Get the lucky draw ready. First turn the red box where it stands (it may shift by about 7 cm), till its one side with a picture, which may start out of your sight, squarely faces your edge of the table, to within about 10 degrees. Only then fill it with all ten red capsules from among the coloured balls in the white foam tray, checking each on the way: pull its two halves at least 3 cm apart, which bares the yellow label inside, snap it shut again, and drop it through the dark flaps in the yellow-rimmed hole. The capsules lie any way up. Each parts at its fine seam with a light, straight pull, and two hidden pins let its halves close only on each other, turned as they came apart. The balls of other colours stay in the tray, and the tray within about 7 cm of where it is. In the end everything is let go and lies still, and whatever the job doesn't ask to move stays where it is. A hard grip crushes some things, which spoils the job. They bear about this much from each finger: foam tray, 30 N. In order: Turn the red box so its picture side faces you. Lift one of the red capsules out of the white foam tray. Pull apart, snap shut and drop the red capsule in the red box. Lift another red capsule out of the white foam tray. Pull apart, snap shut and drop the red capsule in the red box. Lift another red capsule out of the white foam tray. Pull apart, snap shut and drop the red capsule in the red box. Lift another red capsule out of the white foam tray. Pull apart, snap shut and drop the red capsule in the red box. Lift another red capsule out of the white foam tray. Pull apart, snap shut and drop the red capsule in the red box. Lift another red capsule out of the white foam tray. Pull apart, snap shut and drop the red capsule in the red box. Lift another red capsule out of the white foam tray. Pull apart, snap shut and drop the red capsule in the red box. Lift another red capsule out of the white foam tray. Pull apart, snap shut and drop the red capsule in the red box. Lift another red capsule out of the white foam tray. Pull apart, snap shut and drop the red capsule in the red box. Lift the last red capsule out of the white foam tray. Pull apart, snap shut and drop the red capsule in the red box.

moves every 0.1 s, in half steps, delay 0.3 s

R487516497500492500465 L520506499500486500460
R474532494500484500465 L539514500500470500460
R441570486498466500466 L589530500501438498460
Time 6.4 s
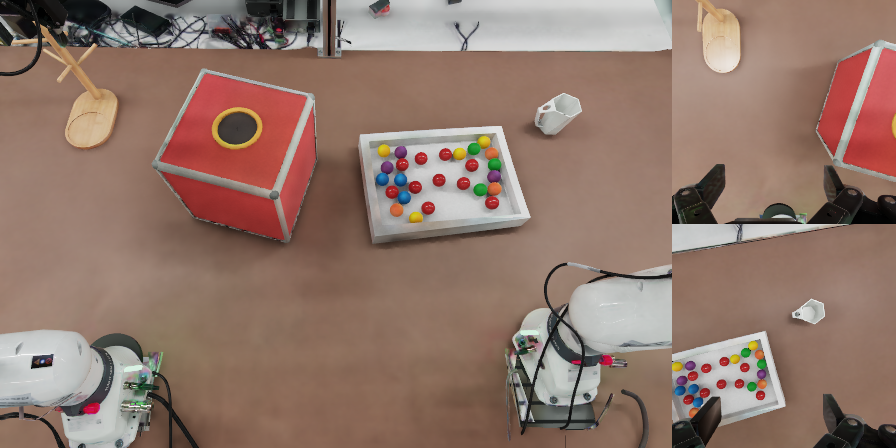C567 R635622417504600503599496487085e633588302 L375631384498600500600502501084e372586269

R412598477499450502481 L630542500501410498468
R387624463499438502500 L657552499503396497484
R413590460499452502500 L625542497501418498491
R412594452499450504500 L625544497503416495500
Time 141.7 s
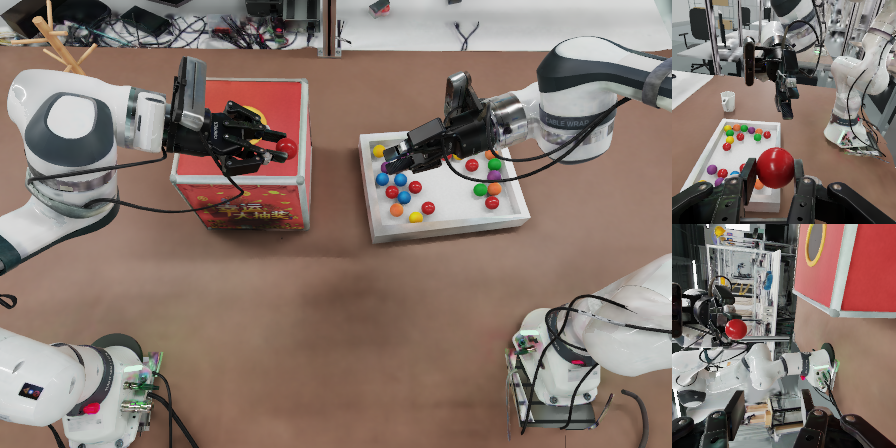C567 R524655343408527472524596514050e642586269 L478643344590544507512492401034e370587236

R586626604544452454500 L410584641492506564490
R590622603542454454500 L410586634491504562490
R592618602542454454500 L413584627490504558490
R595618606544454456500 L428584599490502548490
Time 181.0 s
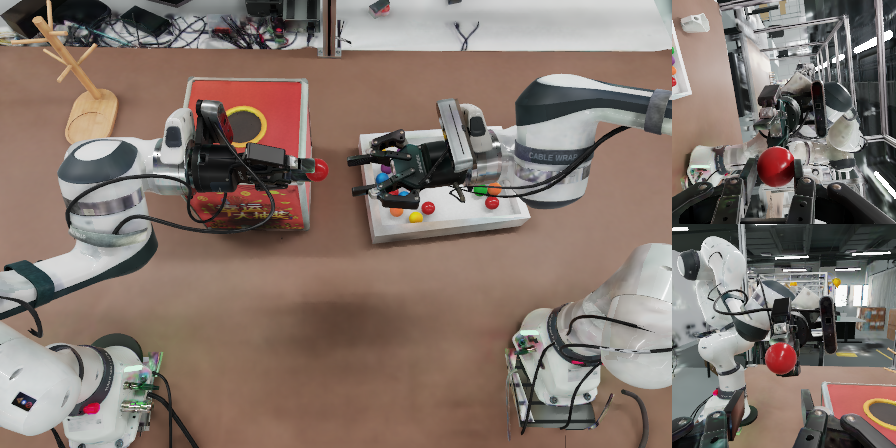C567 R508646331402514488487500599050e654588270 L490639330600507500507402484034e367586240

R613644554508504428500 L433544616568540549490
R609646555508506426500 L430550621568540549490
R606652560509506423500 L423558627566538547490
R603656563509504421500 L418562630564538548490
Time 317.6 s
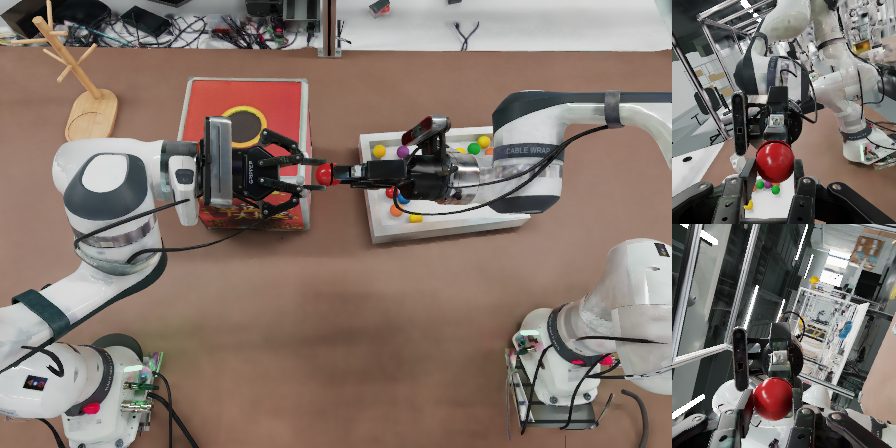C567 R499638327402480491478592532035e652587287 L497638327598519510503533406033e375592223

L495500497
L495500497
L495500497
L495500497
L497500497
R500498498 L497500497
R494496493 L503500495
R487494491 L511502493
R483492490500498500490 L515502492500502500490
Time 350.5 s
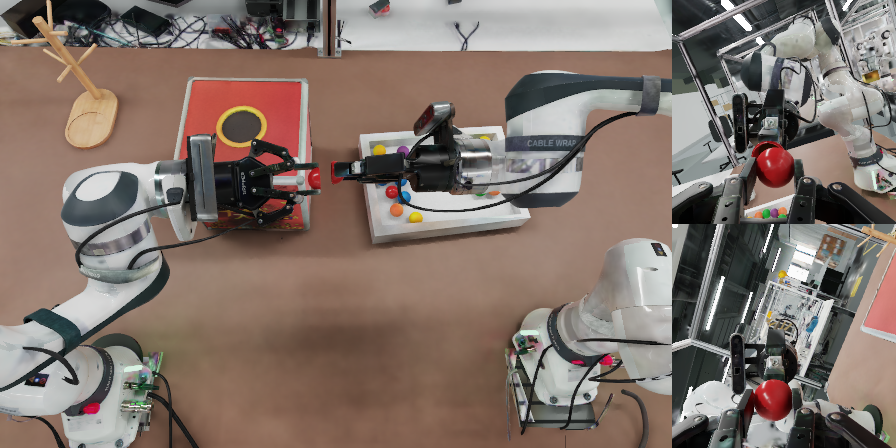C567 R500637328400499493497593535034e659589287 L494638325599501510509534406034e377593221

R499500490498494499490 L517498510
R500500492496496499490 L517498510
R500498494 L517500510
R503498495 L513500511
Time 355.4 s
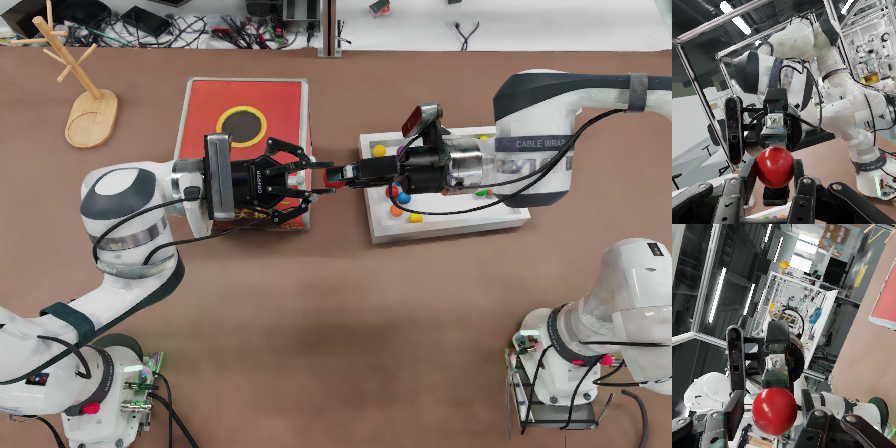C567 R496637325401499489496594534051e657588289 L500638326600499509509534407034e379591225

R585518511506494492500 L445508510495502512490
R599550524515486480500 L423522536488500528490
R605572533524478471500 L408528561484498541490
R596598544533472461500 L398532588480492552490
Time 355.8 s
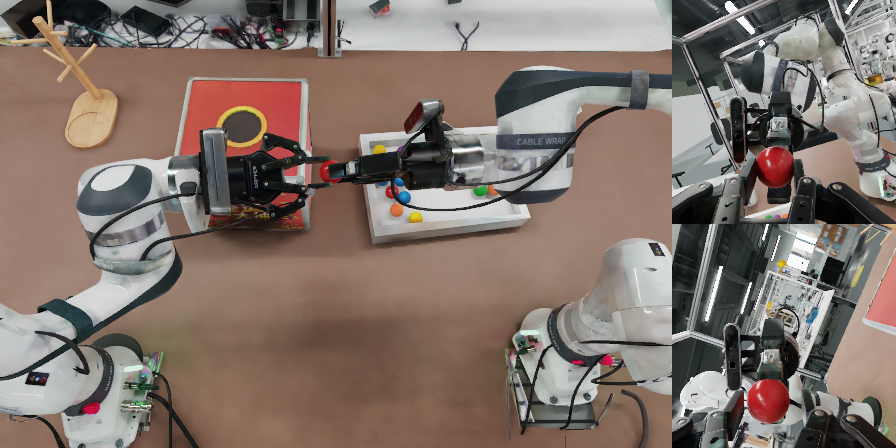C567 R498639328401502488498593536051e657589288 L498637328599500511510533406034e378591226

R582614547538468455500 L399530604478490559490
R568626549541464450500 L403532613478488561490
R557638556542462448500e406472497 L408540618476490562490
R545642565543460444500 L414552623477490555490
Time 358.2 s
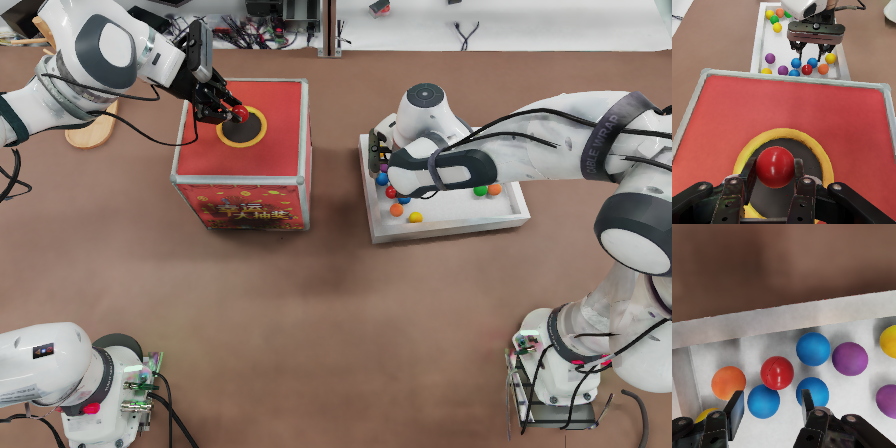C567 R545737375503600499501501600051e597596301 L449677386559580506511499401034e378587274

R490484494499494504500 L493500496
R499488494 L491498498
R503490495 L493496498
R505496495 L497496497
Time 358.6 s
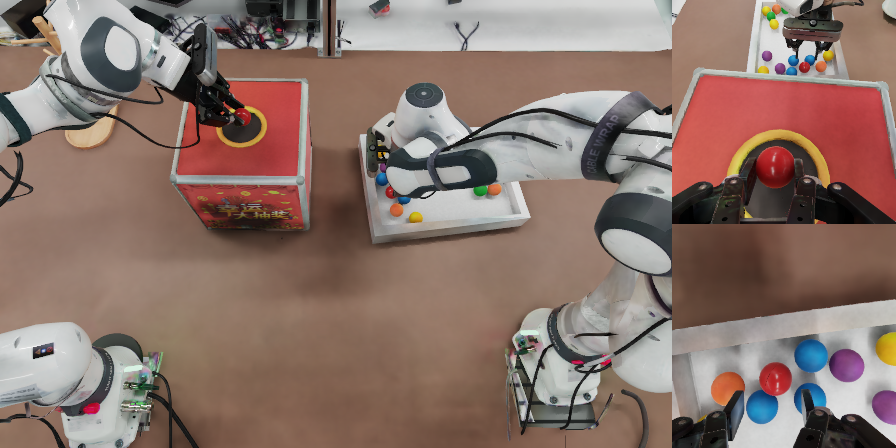C567 R543736375501600500500500600051e598596301 L450678385558581505510499400034e379587274

R506500492 L499496494
R506504490 L499498496
R506504490
R504502493
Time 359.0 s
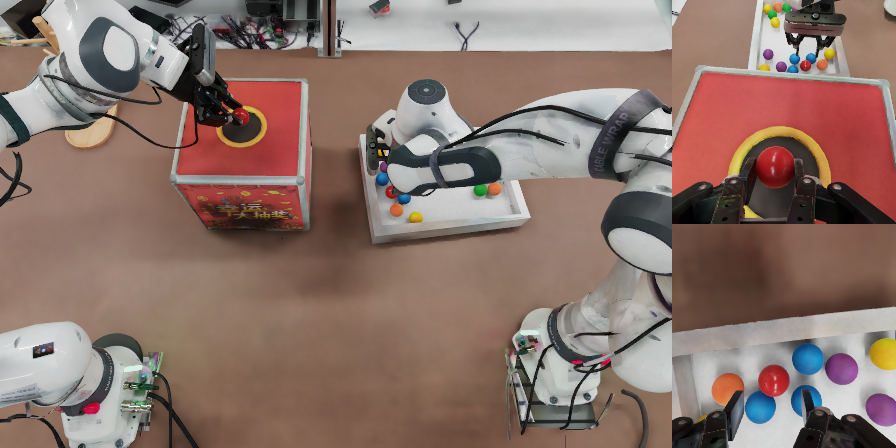C567 R542735376500600501498499600051e599595301 L449678385558582506510500401034e379587273

R501500496
hold
hold
hold
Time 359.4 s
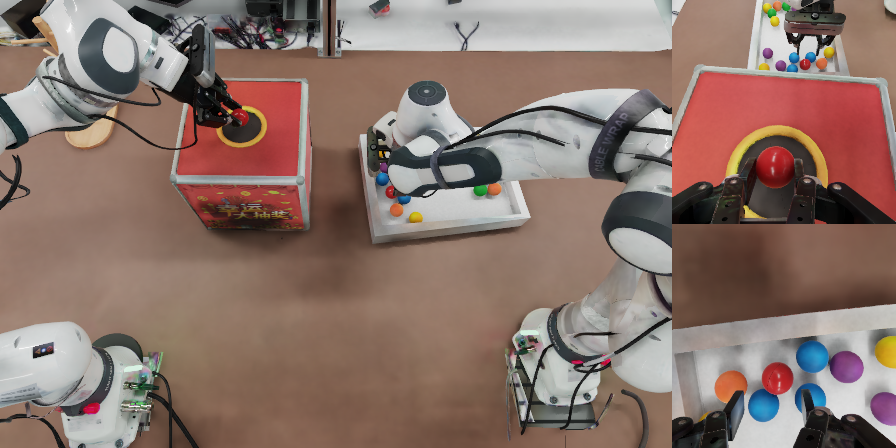C567 R543735375500600500498500600051e599595301 L449677384557582506510500401034e379587272

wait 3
R500510500 L502500501500500498518
R500520502 L502500501500500498518
R499538502 L502500501500500498518
R498554507 L502500501500500498511
R495564512
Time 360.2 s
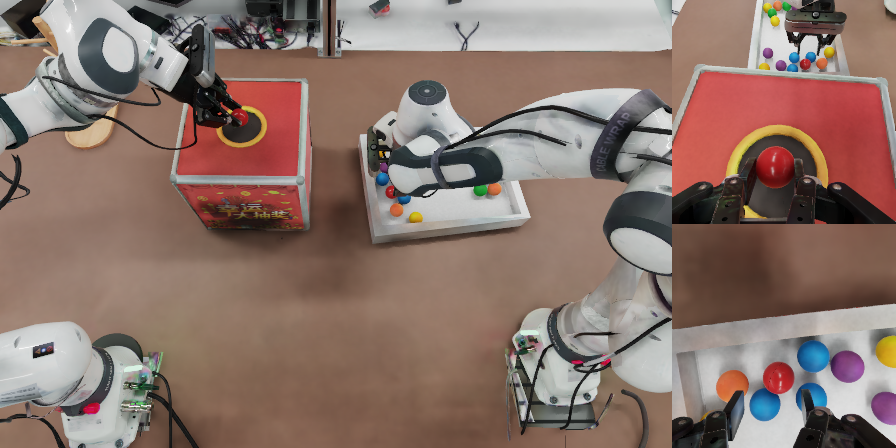C567 R543735375500600499498501600051e599595301 L449677384557582506510500401037e379587272

R494572518
R495566520
R495556520
R493540520
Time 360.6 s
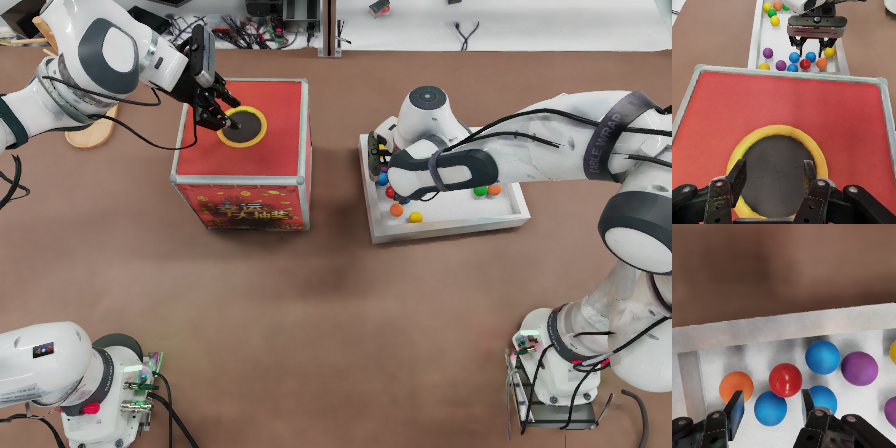C567 R543739373500600498498502600051e598596302 L449677384557582506510500401051e379587272

R491528521
R490522519
R490520517
R490520517
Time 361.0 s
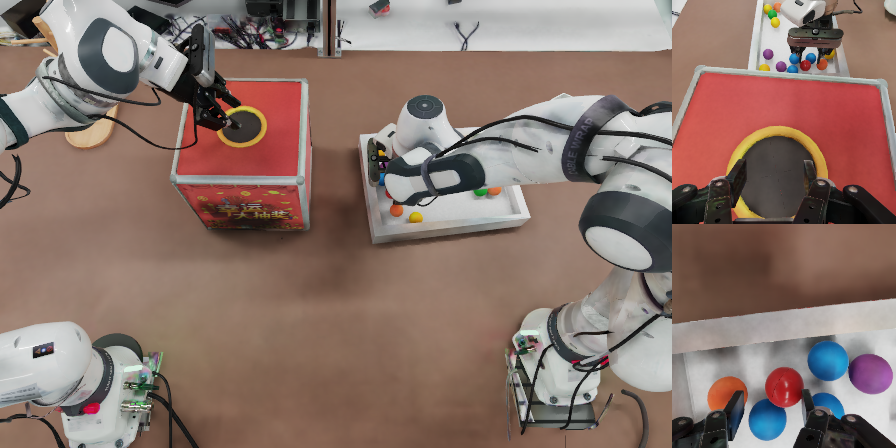C567 R544744373500600498498502600051e594599304 L449677384557582506511500401051e379587272

R491516515
R492510510
R496504507
R497496503
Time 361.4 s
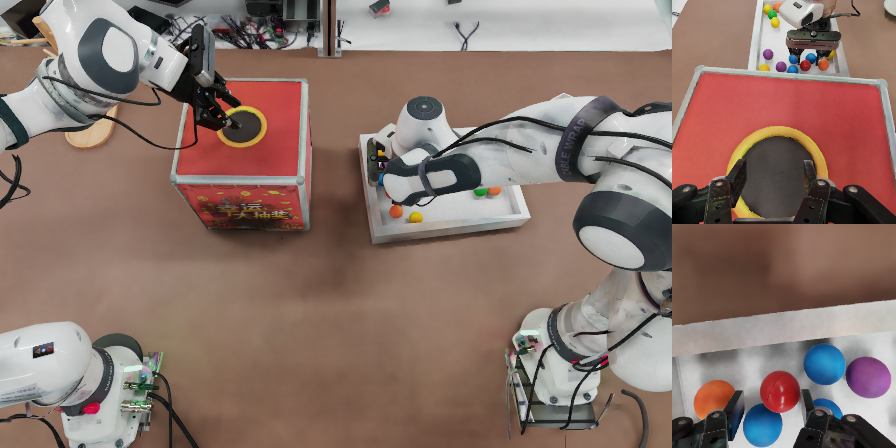C567 R543746374500600499498501600051e593600304 L449677384557582506510500401051e379587272

R500492500
R501492498
R503494497
R503494495
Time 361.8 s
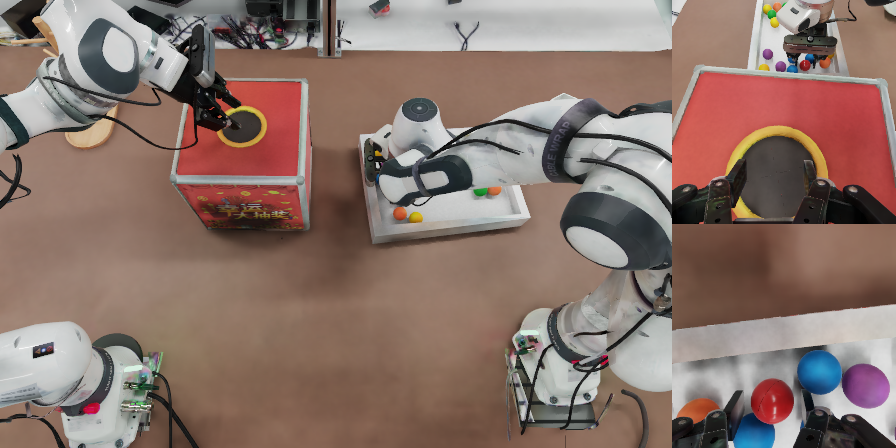C567 R542748376501600500498500600051e591601305 L449678384558582506510500401051e379587272

R503494495
R503494495
R503494495
R503494495
R503494495500500502460
R503494495500500502460
R505496495500502500460
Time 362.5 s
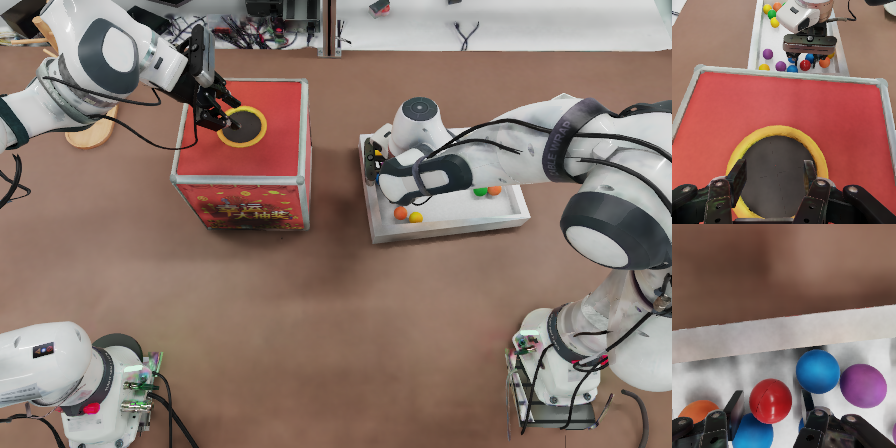C567 R542748376500600500498500600051e591601305 L449678384558582506510500401051e379587272

R505498495500502500465
R505500495500502500466
R503500497500500500466 L500498500
R502484500 L502486500
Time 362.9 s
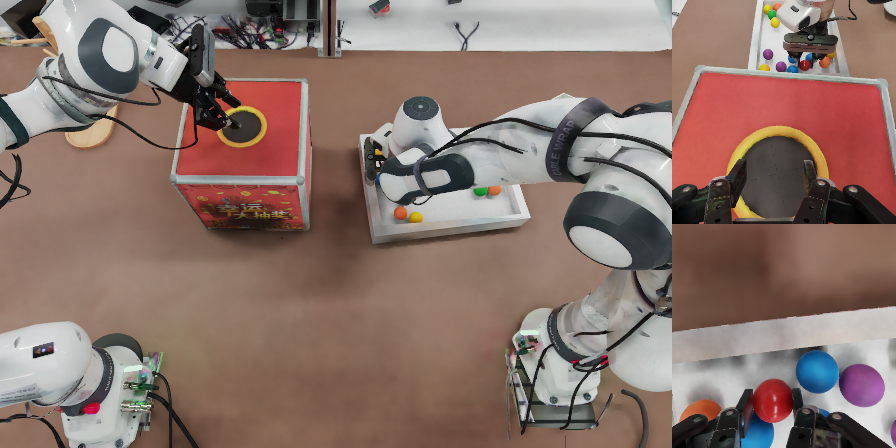C567 R542747376500600500498500600035e591601305 L449677385558582506510500401051e379587272

R500470502 L502472500
R498430500 L503444495
R499398496500500502490 L501418487
R486366477500500515490 L505410462498500499500
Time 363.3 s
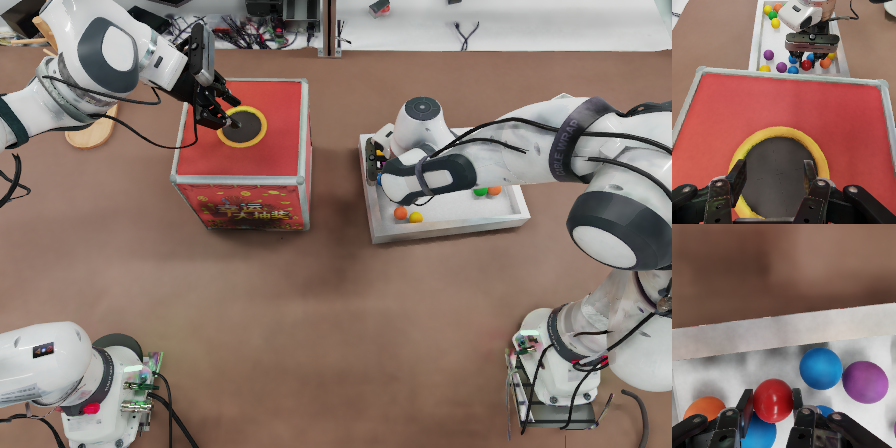C567 R542746375499600499499501600035e593600304 L449677385558581506510500401051e379587272

R473348459497500528490 L509408438497498497500
R458342434495498547490 L517426405498498492500
R449340414494496559490 L523444381499496490500
R438342404495492569490 L525462364501496489500
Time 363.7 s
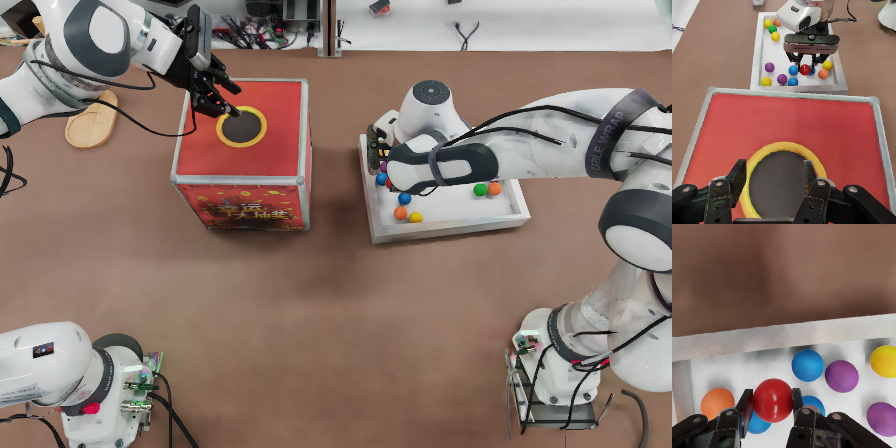C567 R540733376493600500498500600035e601595301 L451667386560579506509501400051e379586270

R434344401496492573490 L523474354501496489500
R430346402498492573490 L518476353503496489500
R428348405497492571490 L515476356503496489500
R427348409499494560490e613502465 L511478365503498489500
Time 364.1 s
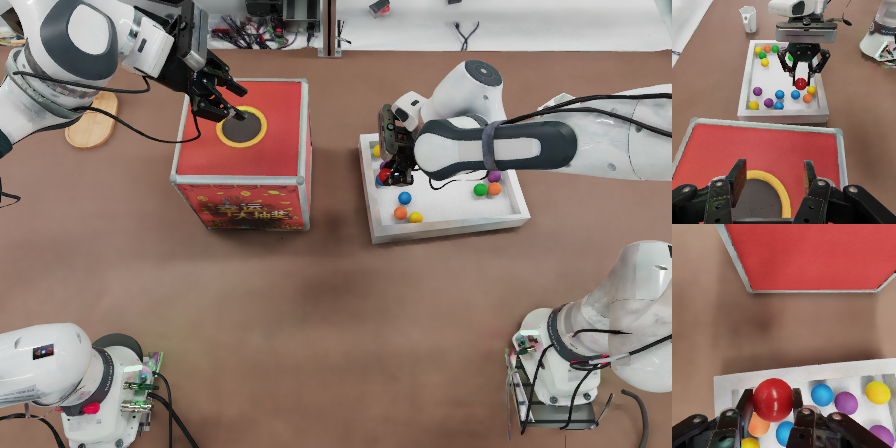C567 R531709366463593497496501600035e622587293 L458657373567574505509499400051e382586257

R428348413498494550490e595506470 L509482374503498489500
R427346415499496535490 L508484385503498489500
R423344416500496525490 L508488393501498489500
R421344417499500519490 L507490397501498489500
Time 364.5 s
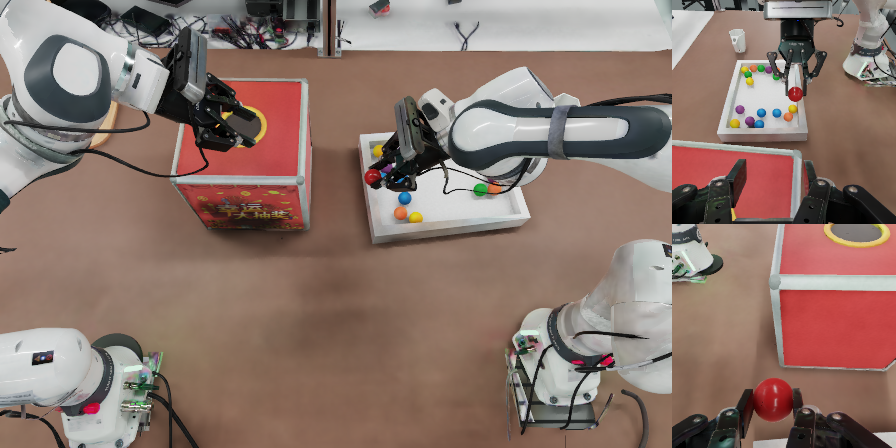C567 R520686353433574494493501600035e641585287 L464652356573568506509499400051e384588239

R417342418498502515490 L508490401501498489500
R419346426497502513490 L511492404501496489500
R421352431497502511490 L513496406501496489500
R434382451498502507490 L532516424500496494500
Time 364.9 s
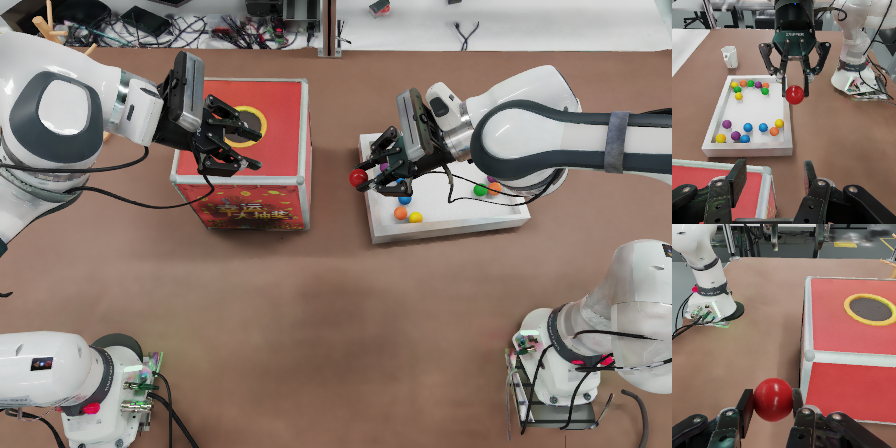C567 R510664339423563492489499599035e651586282 L469649343578562506509500400051e383592225

R444408465 L551538442501494496500
R461446485 L579570470500494500500
R473472499 L602594488501494504500
R481488507 L612604502
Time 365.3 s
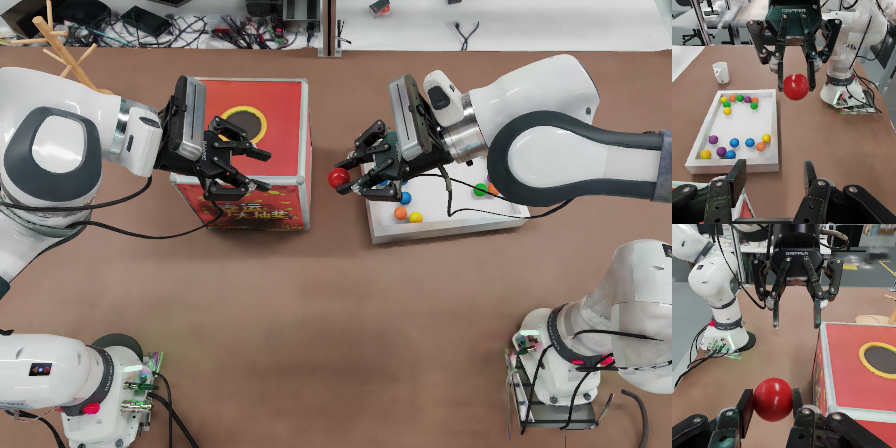C567 R501643328418557491489499599035e655587278 L475647331582556506507500400051e381595217

R484494508 L619606513
R485496506 L600584520
R484500502 L579562525e525460615
R486504503 L546534526e515472585
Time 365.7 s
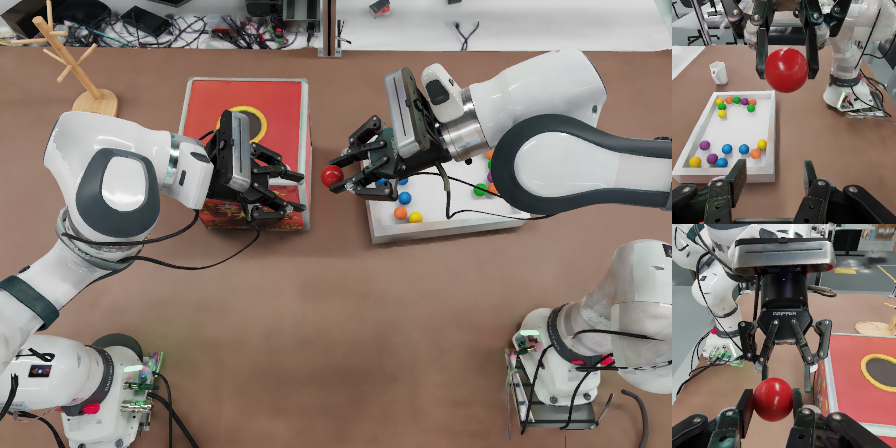C567 R499638326418556492489498599035e655587277 L489658327582557509510502401051e383595219

R488506503 L524518523
R492504502 L510510514
L502506508
L499506504
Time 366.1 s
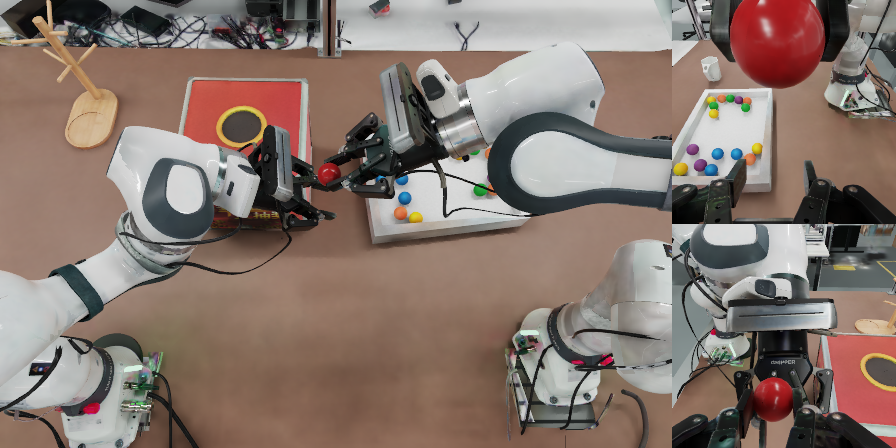C567 R497638327419558492490500600035e653587277 L501667329582557508509500400051e386590231

R506496499 L497506505
R506498499 L497506505
R505498497 L497506503
R505498497 L499502502
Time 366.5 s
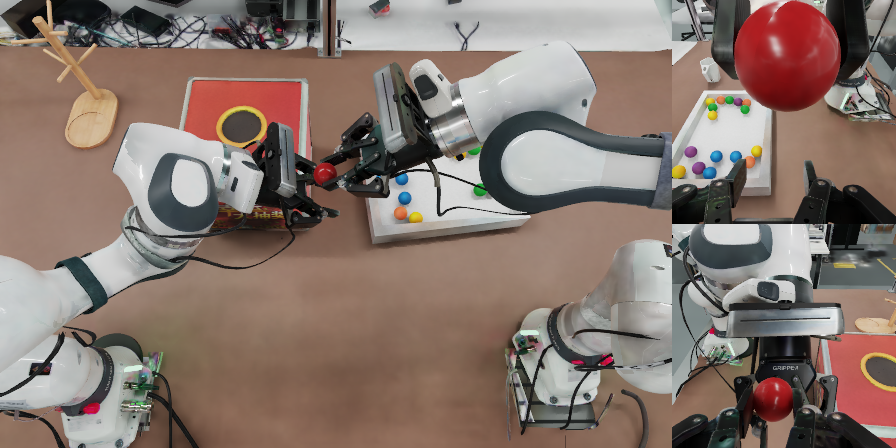C567 R496638327419558492490500600035e651586278 L502667330582557507509500400051e386589235

R505498497
R505498497
R505498497
R505498497
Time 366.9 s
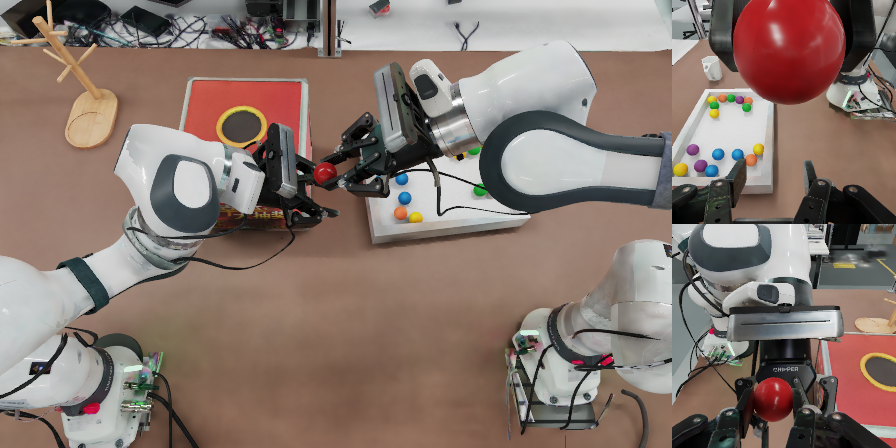C567 R496638327419558492490500600035e651586278 L501668330582557508510500400051e387589235

R505498497489506505490 L504498499499500496500
R505498497478512510490 L508496500500500492500
R505498497451526517490 L516496500501500481500
R506502499429538522490 L525496502502500475500
R508504498412546527490 L529500501502502468500
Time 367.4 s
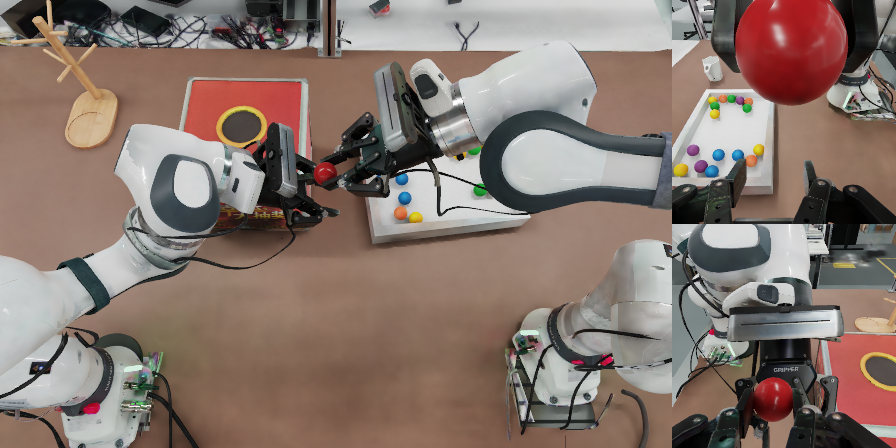C567 R496638327419558492491502600035e652586278 L502667330582556509510500401051e387589235

R507506496402548527490 L533504500502504467500
R509508496395546527490 L535504501501504463500
R511508495391542526490 L539500500499506463500
R512510497390536524490 L537498501499506463500
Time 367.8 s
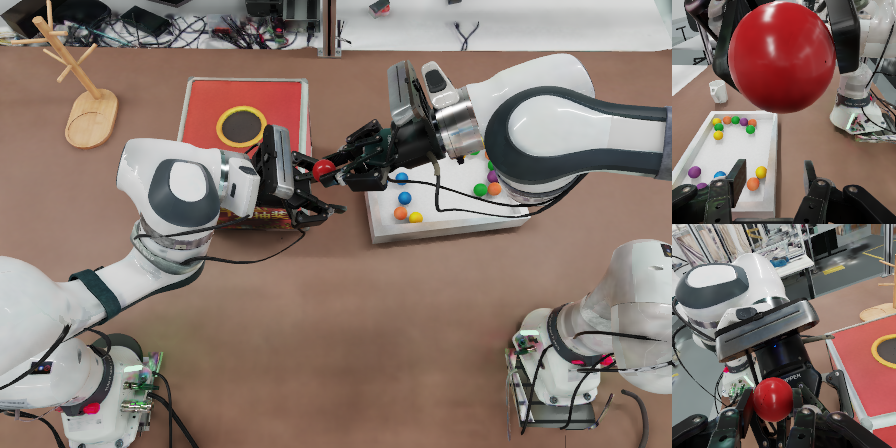C567 R495637328411545489507536593035e653587280 L505664331589544511512502401051e387589236

R512510497392530523490 L535494501499506463500
R511510493412522518490e516506514 L529496501498504469500
R511510493431516513490e513504509 L522500498498504476500
R510510491458510506490 L514504497498504486500
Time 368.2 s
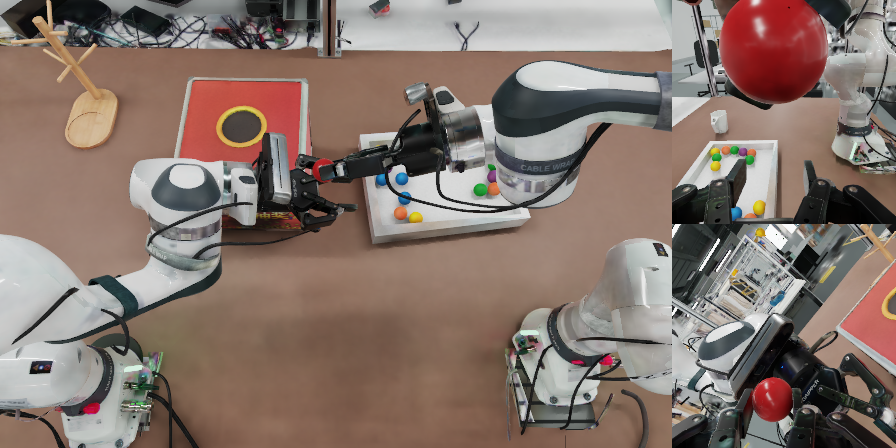C567 R495637328404525489514581557035e655587284 L511663332596526512512502401051e387587243

R509510496476506504490 L509504494498504492500
R510510499488506501490 L507504494497504495500
R513510501492504500490 L506502492497504497500
R513512501494504500490 L504504493
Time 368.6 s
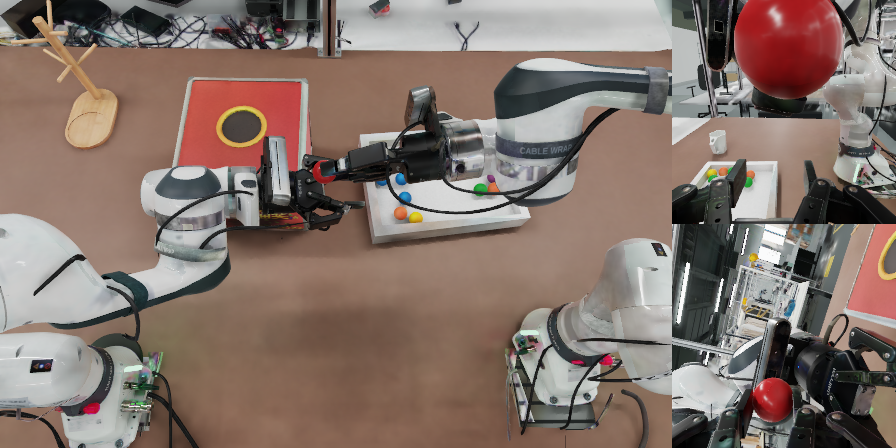C567 R495637327402515489511595528035e655588285 L513662332598515512512501401051e388587249

R513512501494504500490 L504504493
R510512499 L505504495
R508510500 L503506495
R504506499 L501506498
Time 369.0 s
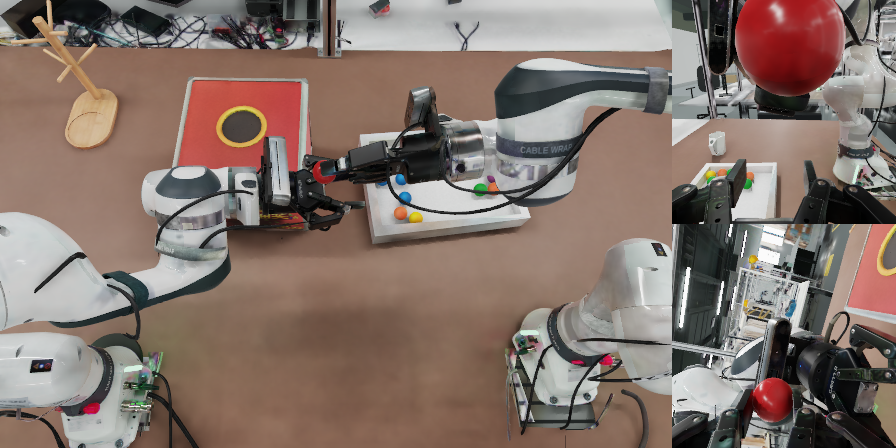C567 R496637327402514489511596525035e656588285 L514662332598514511511501401051e388587249

L500504498
hold
hold
hold
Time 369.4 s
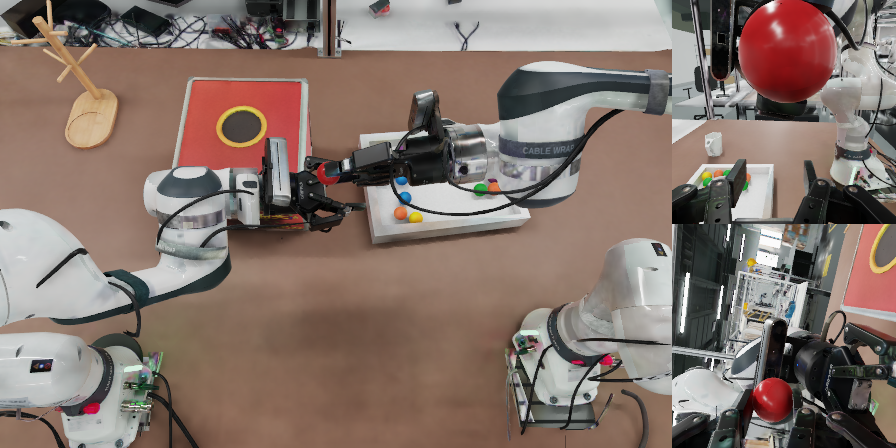C567 R497638327401514490511597522035e657588285 L514662332599514510510499401051e387586250

hold
hold
R499496502
R499496502
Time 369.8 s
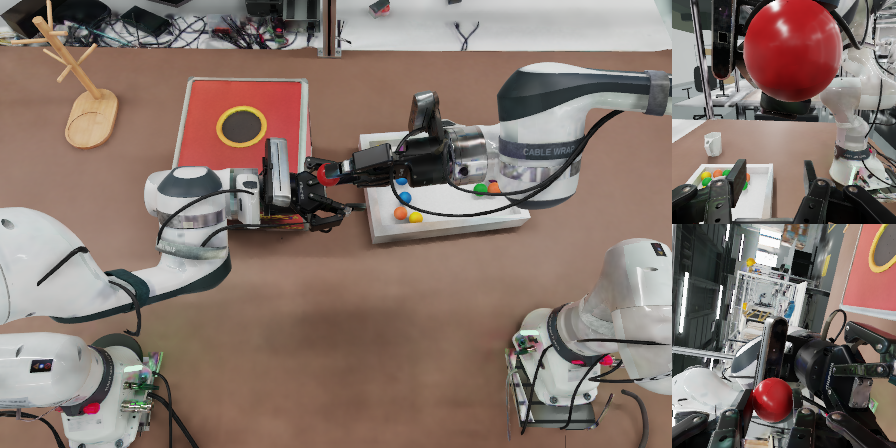C567 R497638327401514490512597522035e657588286 L514663332599514510510499401051e387586251

R499496502
R499496502
hold
hold
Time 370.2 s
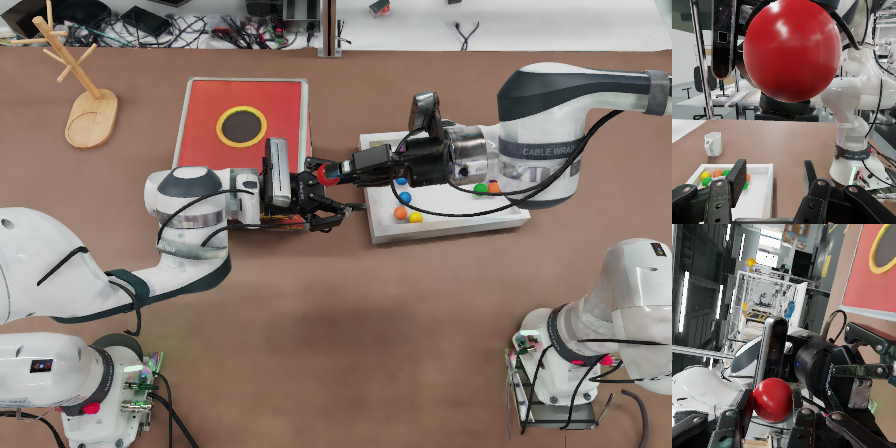C567 R497638327401514490511597523035e657588286 L514663332599514510510499401051e387586251

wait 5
R498502499498496492490 L481492499502500501500
R498502499496494484490 L462488497
R498502499490486468490 L419474492507500502500
R497498497485484458490 L382464481510502506500
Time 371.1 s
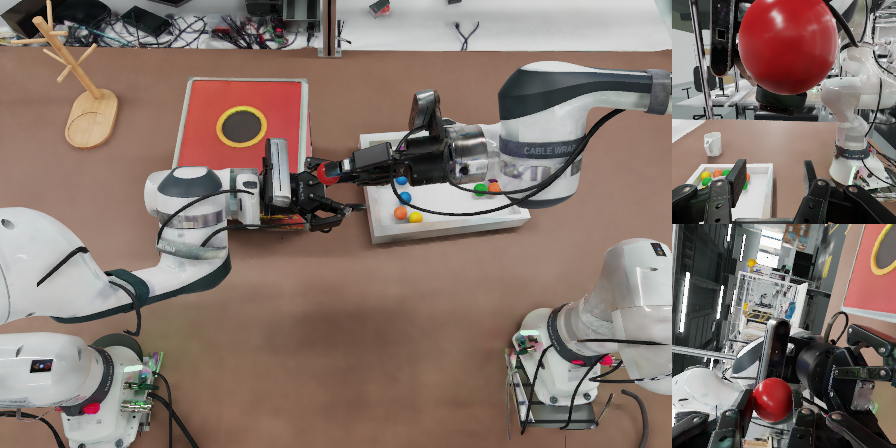C567 R497638327401514490511597523035e657588286 L514663331599514510510499400051e387586251

R498498499486486460490 L399470476508500506500
R496502499484484453490 L395450467510498508500
R497510497479480443490 L397436458510500508500
R496518501476476432490 L406414456513500509500
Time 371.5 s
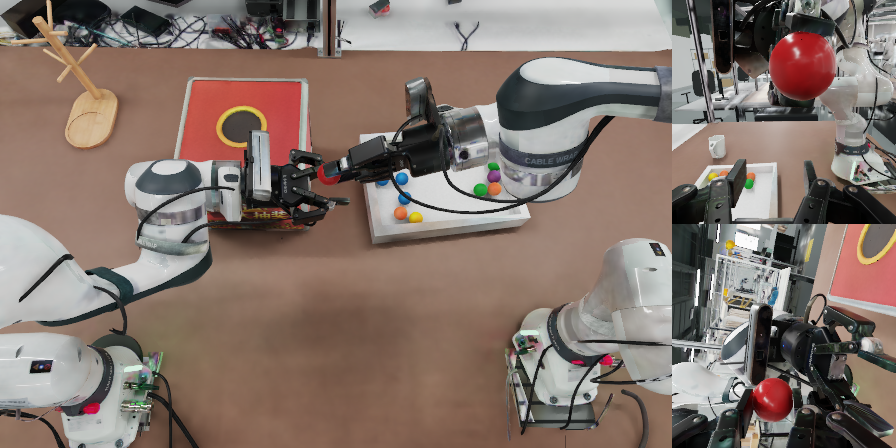C567 R497637327405527483523595522035e657588286 L505660334599514509508504400051e386587244

R495528512476478423490 L415398460512500507500
R488536518482482428490 L454406464512498505500
R480542519485484434490 L488422468510500506500
R480546518489490449490 L519458477505500503500
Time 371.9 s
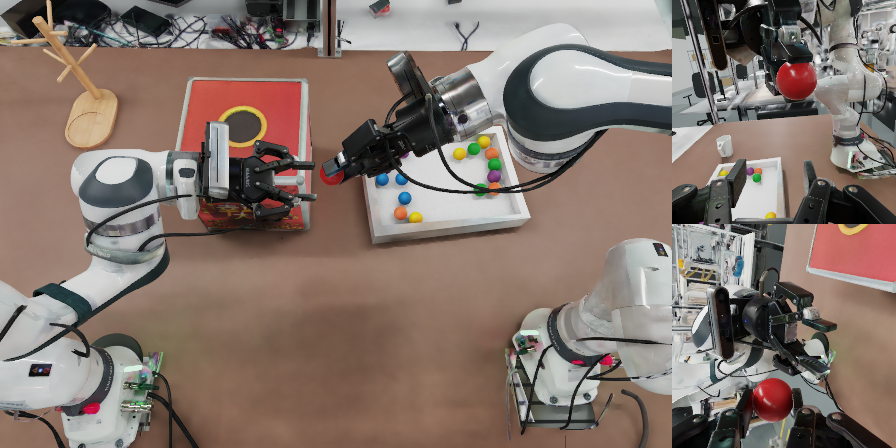C567 R499633324417546469543589519035e654587285 L491650331598517509507511401051e383592226

R486546518492496461490 L537484491
R494542518495500470490 L546502501
R505538513496500476490 L550510510497496503500
R511532512495502481490 L545510515494496501500
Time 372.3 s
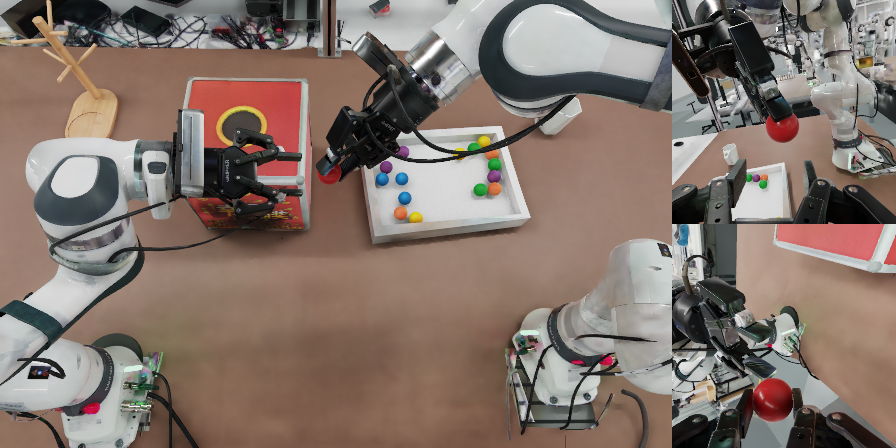C567 R497633325433562459560578518035e643585286 L488638326598518509505518402051e380597214

R513530511496502483490 L540508521493494498500
R509526510497502486490 L531504523493494496500
R501520506499500490490 L523504525493494496500
R496512501 L519502524493494496500
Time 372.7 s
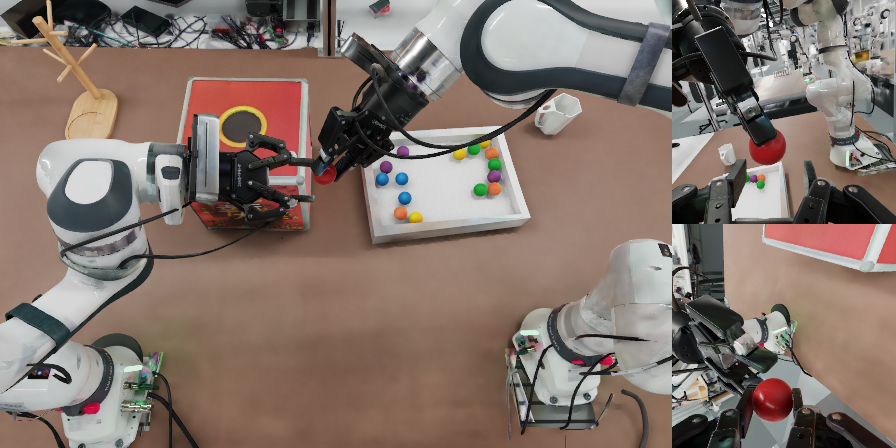C567 R496635326437565458565574518035e638585287 L493638324598521508504520402051e381597214

R495504497 L516502523495494497500
R497500497 L514502523495494497500
R500496498 L514502521495494497500
R504496499 L513502517495496497500
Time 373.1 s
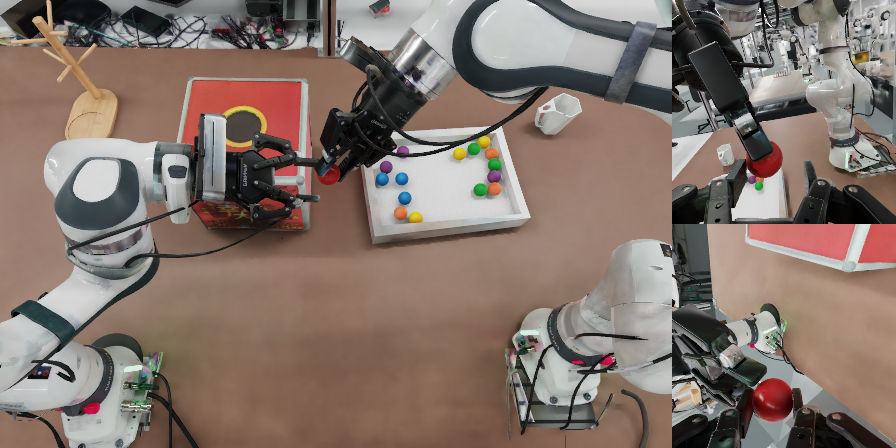C567 R497638327441568457569570517035e636585287 L495639325598520508504519402051e381596215

R504496499 L510502514
R504498499 L504502509
R503498497 L501500504
R503498497
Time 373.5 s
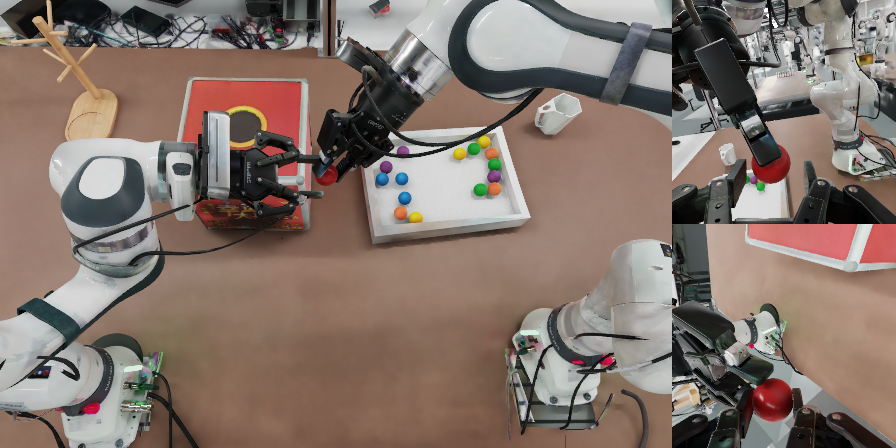C567 R496638327441569458569570517035e635585287 L496639326598520509506517402051e382595217

R503498497
R503498497 L497500497
R503498497 L497500497
R503498497 L497500497
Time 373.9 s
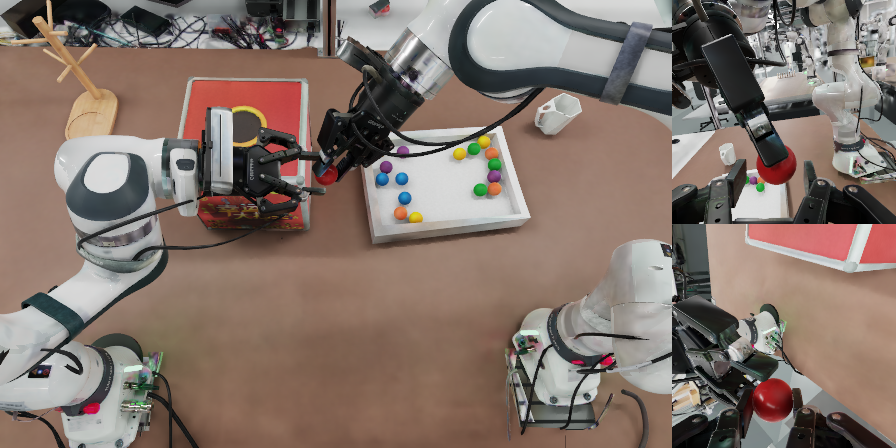C567 R496638327441569458569570517035e635585287 L497639328598519509506516401051e382594219

R503498497 L497500497
R503498497 L497500497
R503498497 L497500497
R503500497 L497500497
L497500497
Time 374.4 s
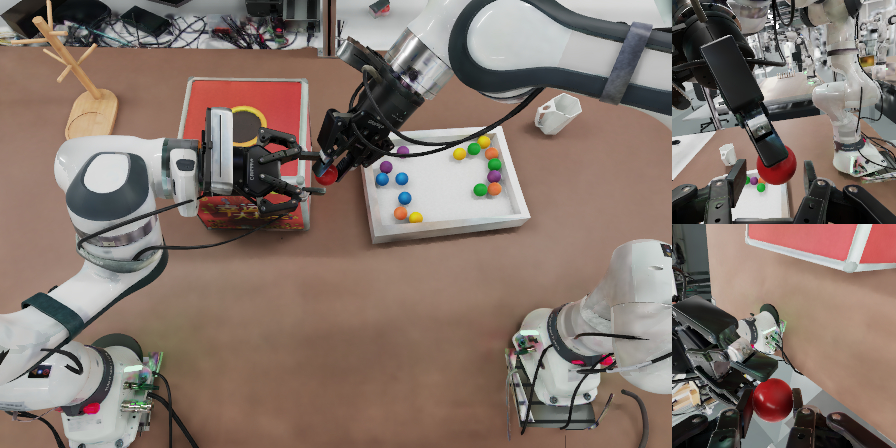C567 R497638327441569458569570517035e635585287 L497639328598519509506517402051e382594219

L497500497
R501502498 L497500497500498500460
R501504498 L497500497500498500460
R501504498 L497500495500500500460
R501502496 L497500497500500500465
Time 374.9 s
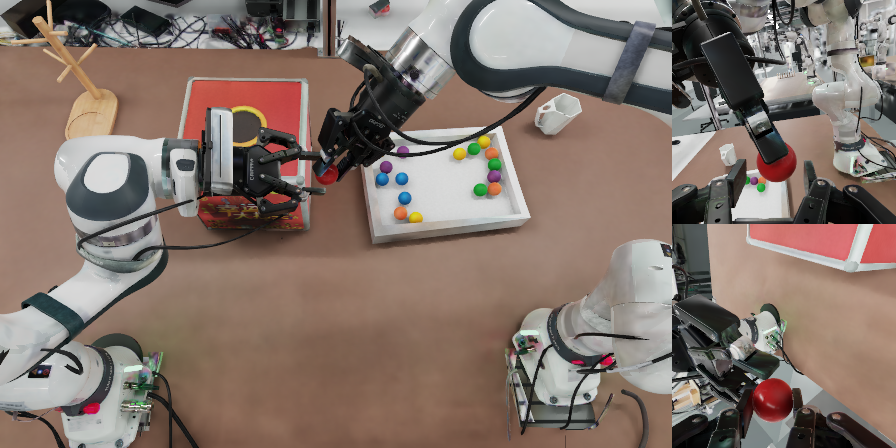C567 R497638327441568458569570517035e635585287 L497639328598519509506517402051e382594219

L497500497500500500465
L497500497500500500465
L497500497
L498498499
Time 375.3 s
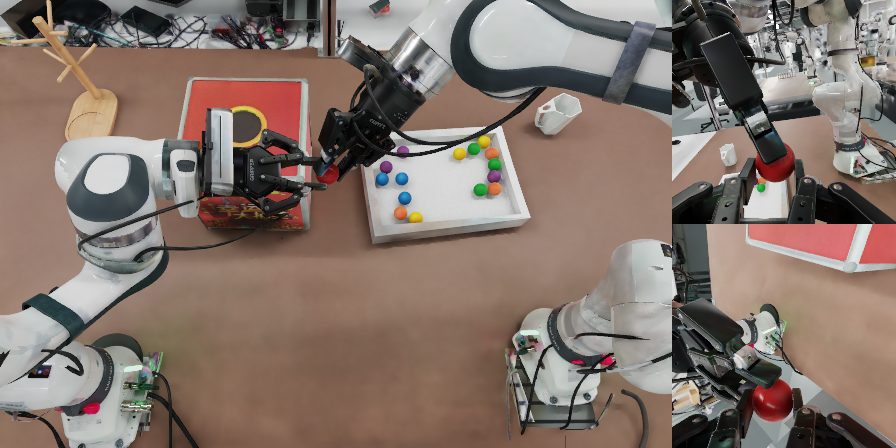C567 R497638327441569458569570517035e635585287 L497639328598519509506516402034e382595219

L498498499
hold
hold
hold
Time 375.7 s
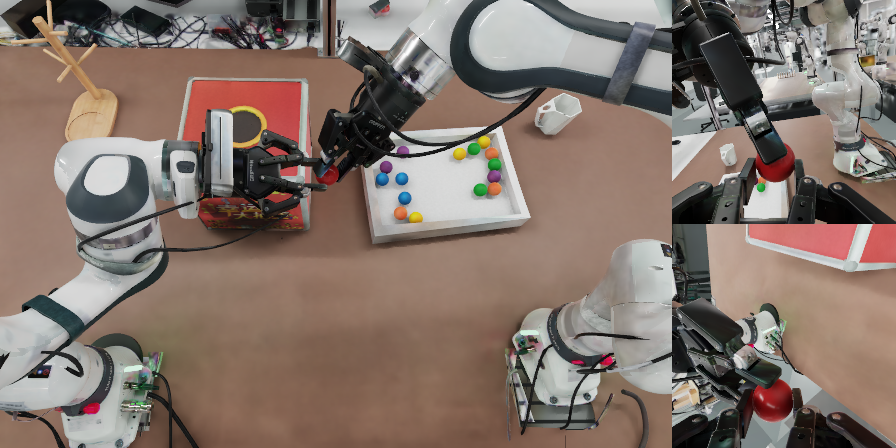C567 R497638326441569458569570517035e635585287 L497639327598519509506517402034e382595218

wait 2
L497498503
R500502502498502500518 L497498503
R500502502498500500518 L497498503
R500500502498500500518 L497498503
R500498502498500500512
R496492501 L503500497
R494492501 L505502495
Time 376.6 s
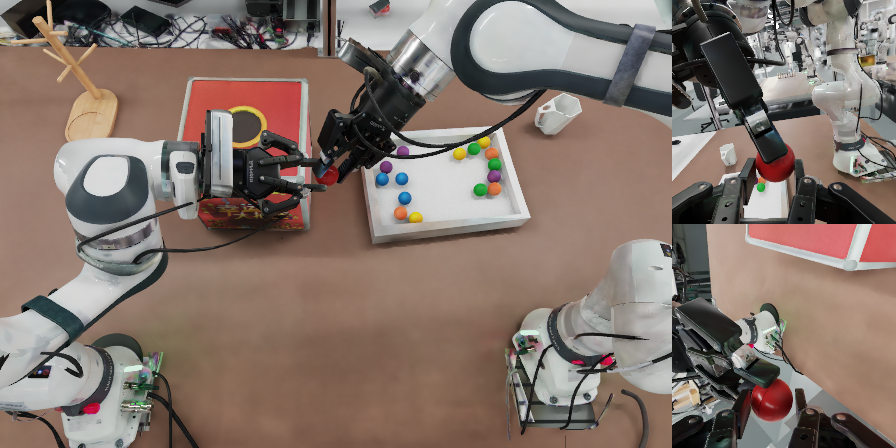C567 R497639326441569458569570517046e636585287 L496639327598519510507517402034e382595218

R494494501 L505502495
R494494501 L505502495
R494494500 L505502495
R494496501 L505502495
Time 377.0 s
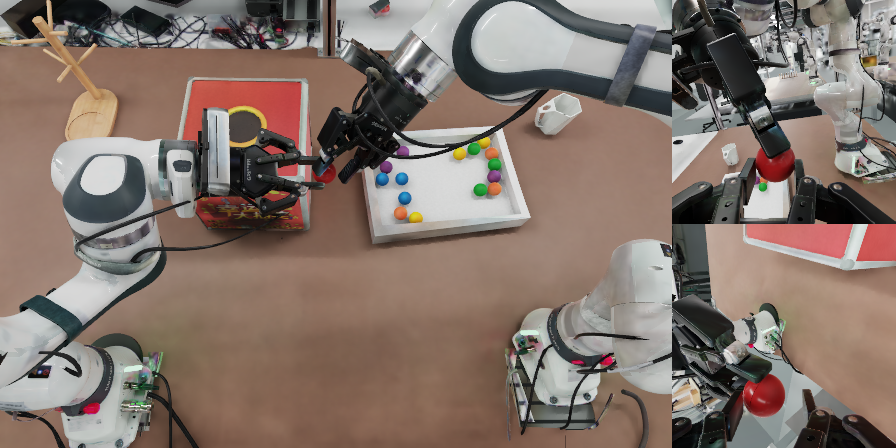C567 R498639326441568457569570516052e636585287 L496639328598519510507517402034e382595218

R494496501 L505502495
R500490506501500506500 L505502497
R507484511502502510500 L503502497
R519476518503508522500 L504502499
R533470523505512534500
R548480517507518550500
